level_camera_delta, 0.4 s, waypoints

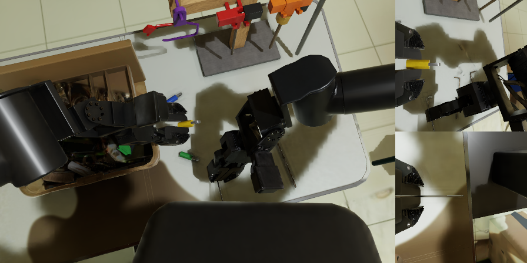R 53 753 63, -30 86 -40, -94 -35 -5, 3. L -33 642 170, 64 75 17, 13 11 -99, 15. Camera 780, 0 97 23, 100 0 0

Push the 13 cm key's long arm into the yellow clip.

R492497496488505507497 L506481485506507488485
